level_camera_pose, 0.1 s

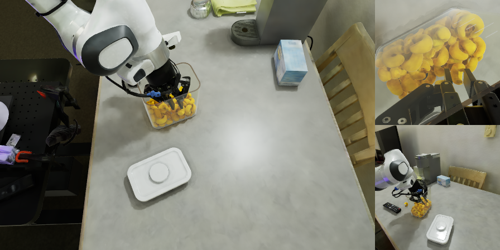R -31 623 384, 31 94 -15, 95 -31 -1, 22. Camera 691, 0 89 45, 100 0 0
R492656346531594485595469499022

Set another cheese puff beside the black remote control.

R494658346532594485595468499021
